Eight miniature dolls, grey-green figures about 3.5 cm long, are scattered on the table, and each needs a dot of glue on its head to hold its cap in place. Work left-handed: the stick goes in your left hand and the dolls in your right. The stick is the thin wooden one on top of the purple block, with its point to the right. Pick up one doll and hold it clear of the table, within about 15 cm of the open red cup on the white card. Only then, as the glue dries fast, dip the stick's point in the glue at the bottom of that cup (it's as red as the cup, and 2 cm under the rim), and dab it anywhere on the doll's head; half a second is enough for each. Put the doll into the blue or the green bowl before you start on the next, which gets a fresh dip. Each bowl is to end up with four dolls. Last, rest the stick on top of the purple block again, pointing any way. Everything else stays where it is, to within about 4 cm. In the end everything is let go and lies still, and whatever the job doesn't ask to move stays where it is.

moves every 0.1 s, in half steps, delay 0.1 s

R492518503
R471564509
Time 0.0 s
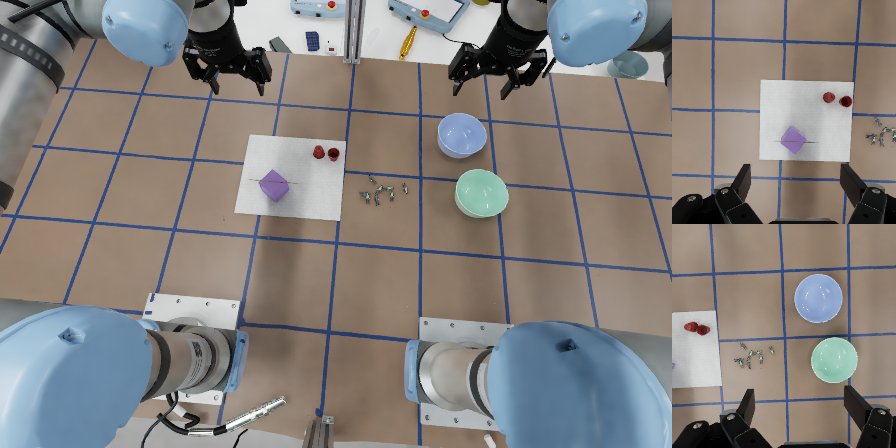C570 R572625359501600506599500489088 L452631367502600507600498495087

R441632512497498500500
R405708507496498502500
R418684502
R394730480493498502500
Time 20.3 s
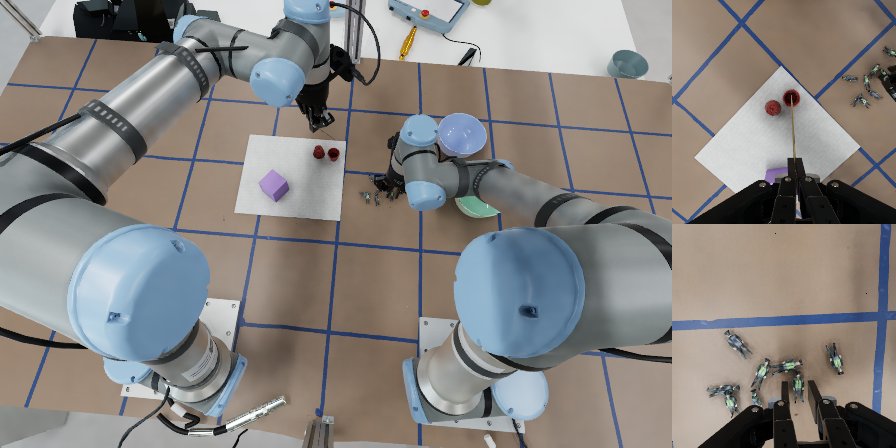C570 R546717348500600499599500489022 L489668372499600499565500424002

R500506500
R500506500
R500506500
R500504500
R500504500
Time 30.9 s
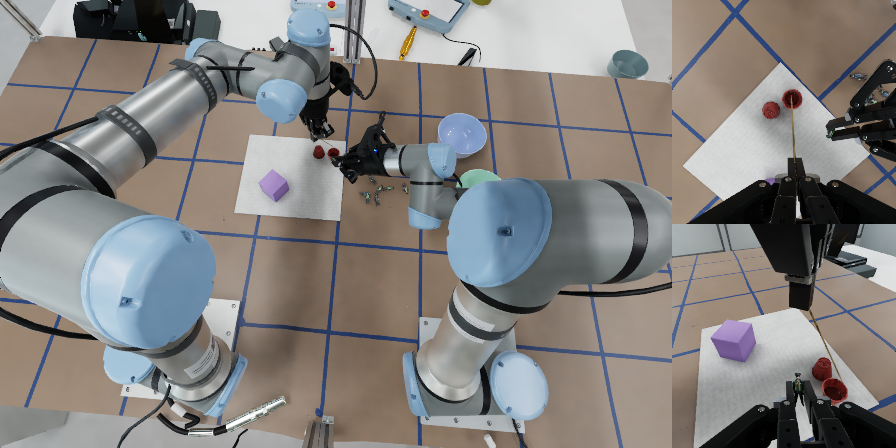C570 R502695365425557534542500591013 L489678372499600499565500424002

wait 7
L500502500
L499504499
L499506499
L500508497
L500510497
L500510497
L500510497
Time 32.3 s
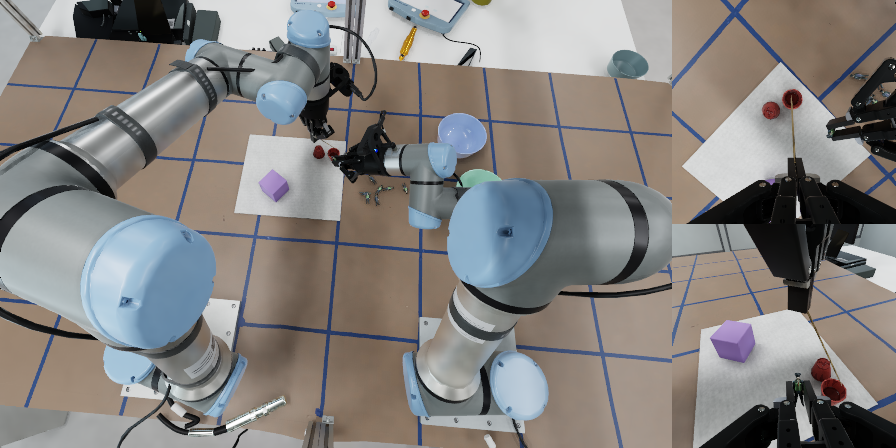C570 R502694365425557534542500591013 L489679372499600499565500424002

L500510497
L500510497
L501510499
L501512499
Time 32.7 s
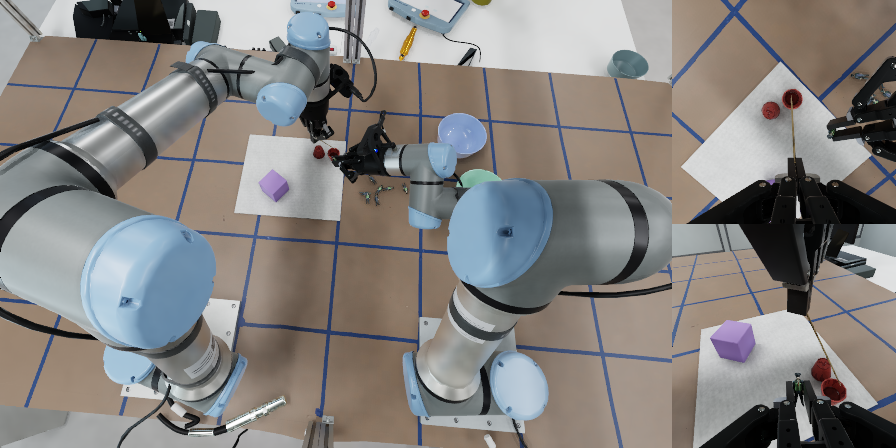C570 R502694365425557534542500591013 L489679372499600499565500424002

L501512499
L500512497
L500512497
L500512497
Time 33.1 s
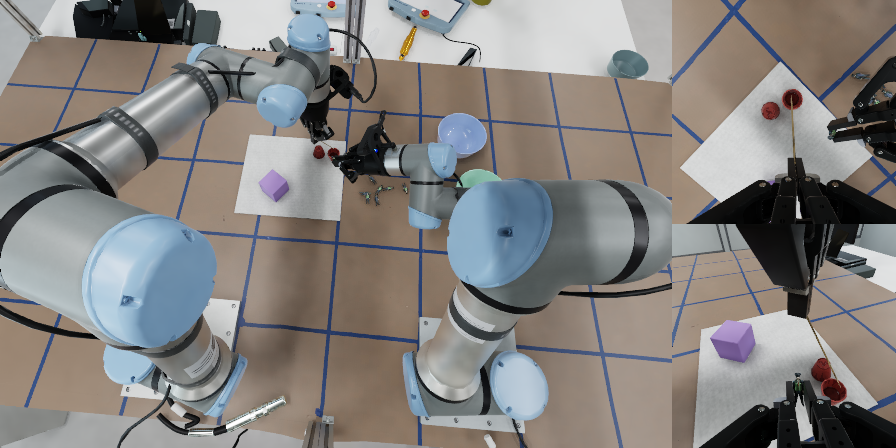C570 R502694365425557534542500591013 L489680372499600499565500424002

L500512497
L500512497
L500512497
L500512497
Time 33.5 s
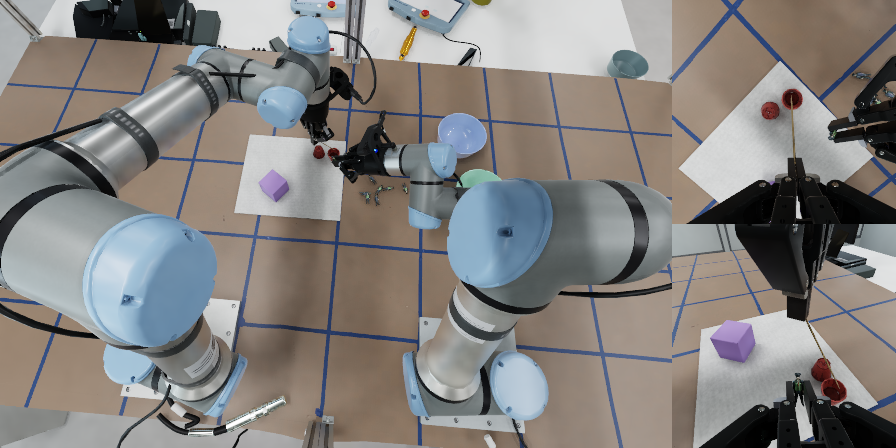C570 R502694365425557534542500591013 L489681372499600499565500424002

L501512499
L501512499
L501512499
L500512497
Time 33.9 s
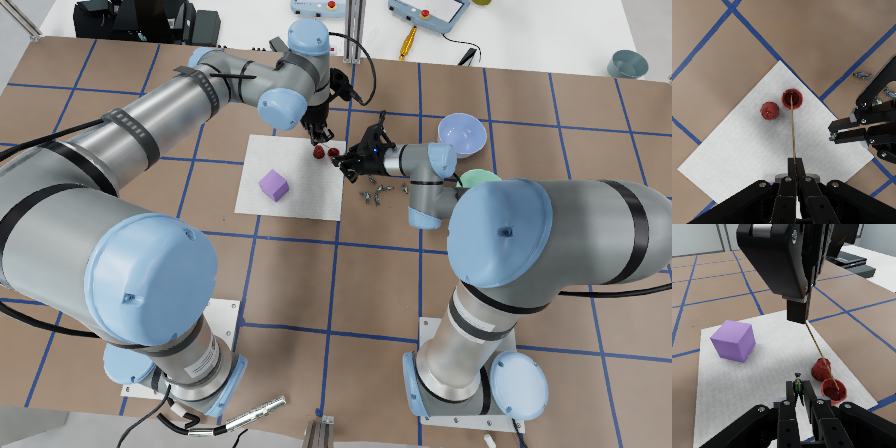C570 R502694365425557534542500591013 L489682372499600499565500424002

L500512497
L500512497
L500512497
L500512497
